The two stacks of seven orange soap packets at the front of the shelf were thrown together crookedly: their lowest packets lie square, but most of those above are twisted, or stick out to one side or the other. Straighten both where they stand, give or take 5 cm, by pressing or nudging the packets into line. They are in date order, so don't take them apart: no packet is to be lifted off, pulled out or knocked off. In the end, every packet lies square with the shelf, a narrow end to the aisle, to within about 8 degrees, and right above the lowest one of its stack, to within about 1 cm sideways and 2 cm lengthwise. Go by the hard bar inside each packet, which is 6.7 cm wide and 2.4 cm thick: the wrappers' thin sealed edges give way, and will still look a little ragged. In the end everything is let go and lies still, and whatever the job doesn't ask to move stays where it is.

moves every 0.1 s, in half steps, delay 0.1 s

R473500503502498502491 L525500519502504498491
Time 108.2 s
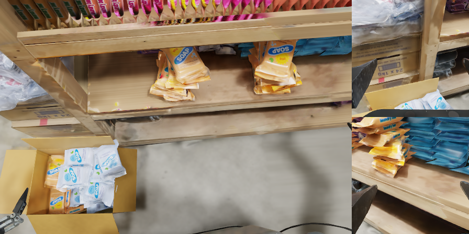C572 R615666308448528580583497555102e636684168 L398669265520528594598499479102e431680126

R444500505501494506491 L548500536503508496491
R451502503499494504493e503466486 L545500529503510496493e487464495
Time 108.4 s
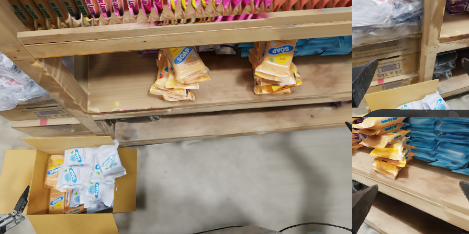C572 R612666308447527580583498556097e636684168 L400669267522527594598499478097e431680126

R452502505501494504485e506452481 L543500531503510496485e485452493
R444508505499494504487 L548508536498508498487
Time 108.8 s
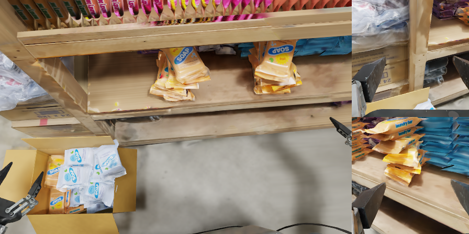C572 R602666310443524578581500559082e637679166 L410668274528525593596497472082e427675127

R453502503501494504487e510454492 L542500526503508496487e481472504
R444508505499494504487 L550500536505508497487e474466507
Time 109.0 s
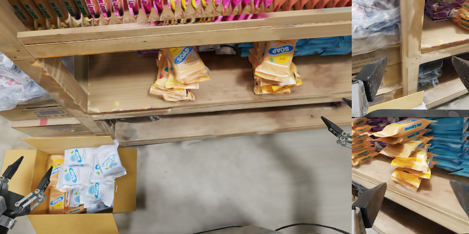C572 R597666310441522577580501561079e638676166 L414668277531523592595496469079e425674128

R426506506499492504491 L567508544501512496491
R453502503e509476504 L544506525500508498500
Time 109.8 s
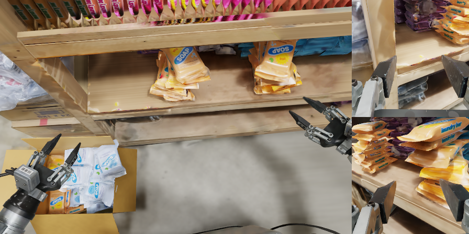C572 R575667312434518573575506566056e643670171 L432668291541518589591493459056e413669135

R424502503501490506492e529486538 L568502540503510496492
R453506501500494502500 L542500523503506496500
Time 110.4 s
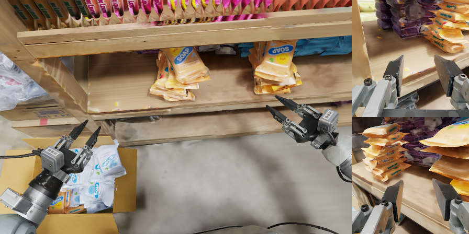C572 R558667315429515569570509571038e650668181 L447668301547515587588492453038e403667145

R453502503499494504491 L543502521500504498492
R439502509501494504491 L553500531502504498492
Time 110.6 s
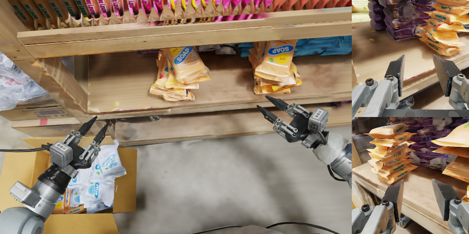C572 R553668315427514567569510572036e652667186 L451668303549515586587491452036e400666149

R428502504501490504494 L568500530502508498494
R453502501500492502500 L544502517
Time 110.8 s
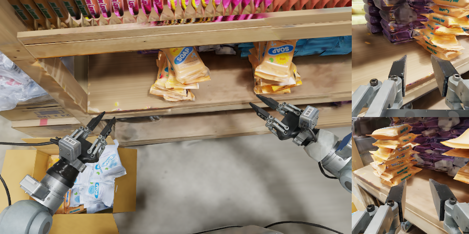C572 R547668316426512566567510574030e655666192 L457668306550514585586491451030e396664154

R465502503500494502500 L535500511
R464502505 L534498513
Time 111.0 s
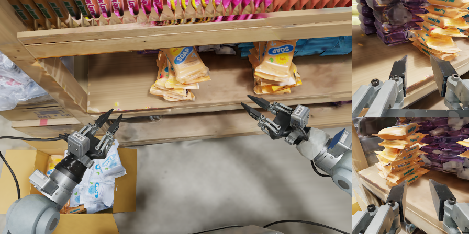C572 R542668316424512564565511576030e657665197 L461669308551514585586491450029e394663158

R465502503500496502500 L537500511
R471500501 L529500508
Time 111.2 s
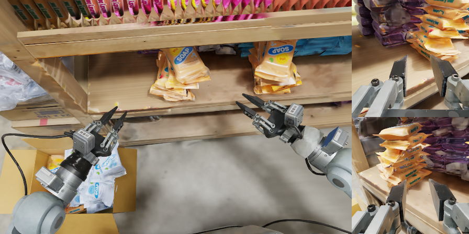C572 R539668317423511563564511576030e658664202 L464668310551513585586491450029e392662161

R479500504500496500500 L523500507
R481500502 L519500506
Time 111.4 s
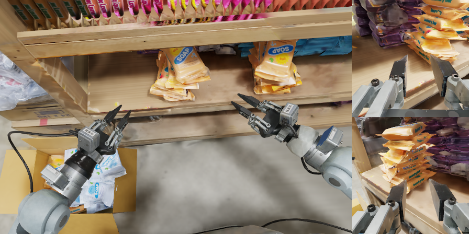C572 R536668317422511562563511577030e659663205 L466669311551513585586491450029e391661163

R487500504 L516500503
R489500502 L512500502500502498500
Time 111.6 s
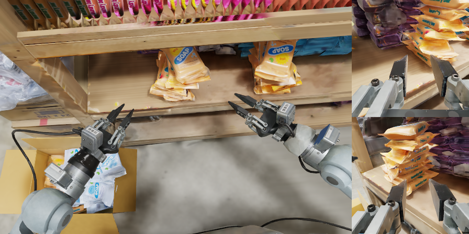C572 R534668317422511561562511577030e659662208 L468669311551513585586491449029e390661165

R488500500500498502500 L512498502
R488500500 L509500504
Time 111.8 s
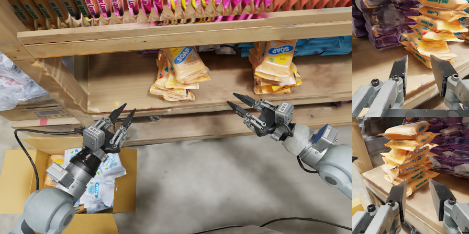C572 R533668317422511561562512578030e659661209 L469668311552513585585491449029e390660166

R489502502 L509500504
R491500502 L510500502
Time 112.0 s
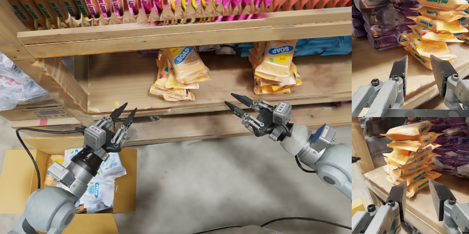C572 R532668317421511561561512578030e659661211 L470668312552513585585491449029e389660167

R496500501 L508500502
hold
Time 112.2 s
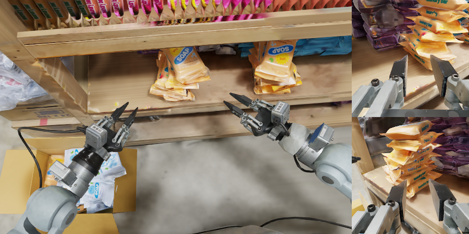C572 R532669318421511561562512578030e660661212 L470668312552513584585491449029e389660168

hold
hold
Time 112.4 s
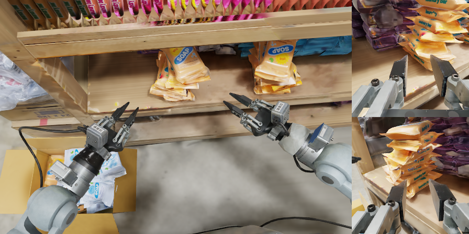C572 R531668318421511561562512578030e660660213 L471668312552513584585491449029e388659169

hold
R488494528504510499500 L505494527506496501500
R479488555511522498500 L511488557510490502500
R477490534506516499500 L510496543506494501500
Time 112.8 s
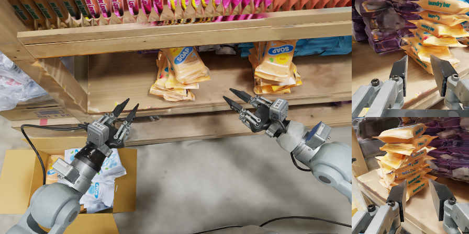C572 R531667322425509566567510574030e660659218 L471667316550510586587493451029e387658173

R477494532504516499500 L510498545504494501500
R479490553508524500500 L504494562506488501500
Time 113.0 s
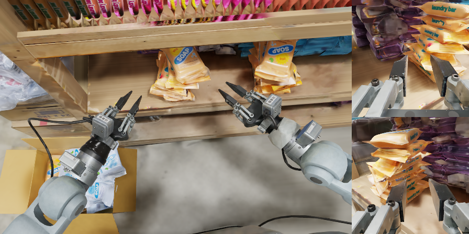C572 R529666326430508571571508570030e660656227 L472666321548509588588494453029e385656180

R475492546507518497500 L512494555506492501500
R478498549505518497500 L507498556506490503500
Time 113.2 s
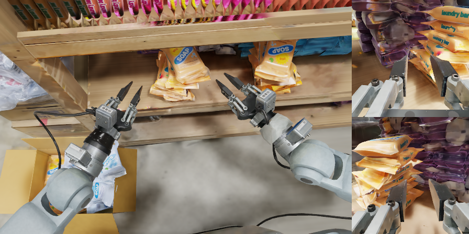C572 R527665332436506577577506564030e658652238 L473665327544506589590495456029e383653189

R481494564506524499500 L505498568506484503500
R478496559504520499500 L510498563504486501500
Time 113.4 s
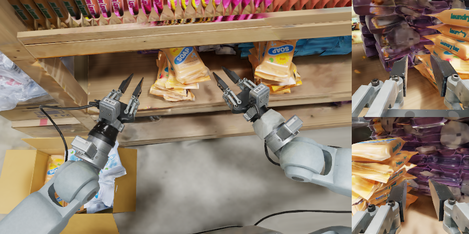C572 R525664338443505582582504557030e655648249 L474664333540505592592497460029e383651197

R482498562503520496500 L508500563502486500500
R487496569502524498500 L503498570502482502500
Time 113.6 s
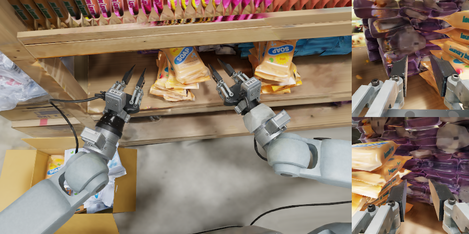C572 R523664344449504586586503551030e649644261 L475664340535504594594498465029e383648207

R484496570502522498500 L506496574502482502500
R466500540502512498500 L532496545502490500500
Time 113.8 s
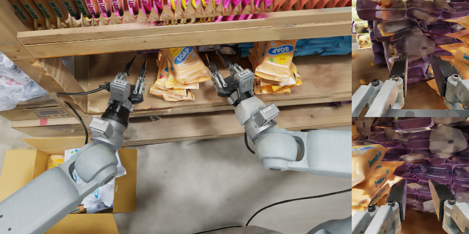C572 R522664350456504590590502544030e643641271 L475664347528503596596499472029e384646217

R449500510 L554498517
R437502488 L568500497
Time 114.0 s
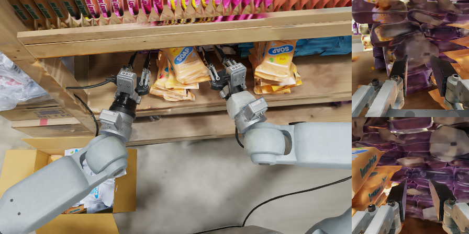C572 R518663354460503591592501540030e636640278 L479664351525503597597499475029e387644226

R436500483 L569500491
R461500482 L543500486
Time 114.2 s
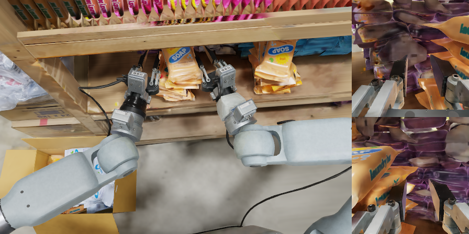C572 R512663353460503592592501540030e631639284 L485664351525503597597499475029e389643232

R485500483 L520500483
R513500484 L492500480
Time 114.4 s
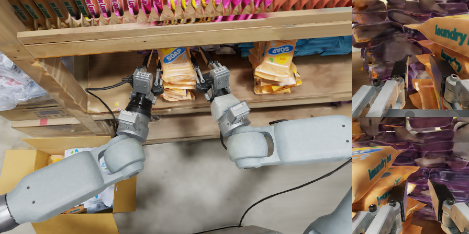C572 R510663352461503592592501539028e628638286 L486664351523503597597499477027e390643234

R536500491 L461500482
R559502501 L431500491
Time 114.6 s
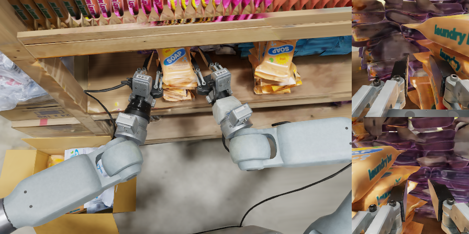C572 R512663351459503591591501541028e630639284 L485664348526503597597499474027e388644230

R542502502 L447500498
R519528506494502501500 L465526503494498501500
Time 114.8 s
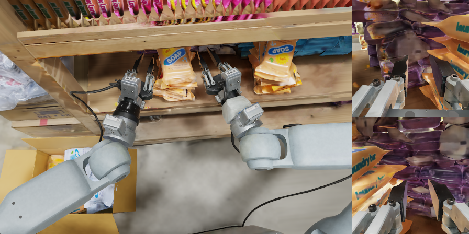C572 R517664351459503591591501540028e636640279 L479664348526503597597499474028e386645223

R503554507488500500500 L474554507490500500500
R504552509490500498500 L474550507492498498500
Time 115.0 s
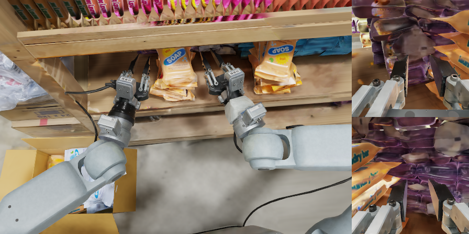C572 R518666351460505591591503540028e637641278 L476667348526505596597498474028e385646221

R504552509488500498500 L486554508488498500500
R504558509486500499500 L497558507486500499500
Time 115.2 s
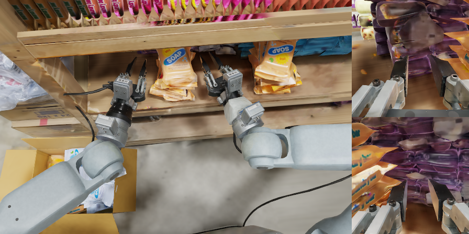C572 R519672352459509591591503540028e637642278 L474672349525508596597497475028e385647220

R504558509486500499500 L498558508486500499500
R505538507490502498500 L497540506490500500500
